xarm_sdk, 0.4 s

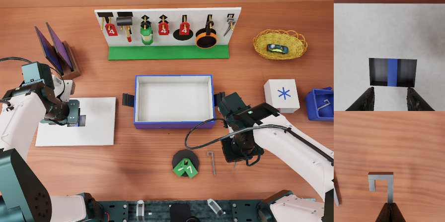R 161 -174 50, -16 -7 -98, 14 -99 4, 4. L 286 332 69, 14 4 -99, 2 -100 -4, 33. Camera 56 26 795, 32 1 -95, -1 -100 -1
right.set_servo_cartesian([160.6, -174.1, 50.0, 177.4, 9.7, 7.8])
right.set_gripper_position(33)
left.set_servo_cartesian([285.7, 332.3, 69.1, -177.8, -8.1, 0.6])
left.set_gripper_position(294)

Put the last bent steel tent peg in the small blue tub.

right.set_servo_cartesian([201.4, -240.0, 96.6, 174.7, 7.5, -2.7])
right.set_gripper_position(0)
left.set_servo_cartesian([285.7, 332.3, 69.1, -177.8, -8.0, 0.6])
left.set_gripper_position(286)
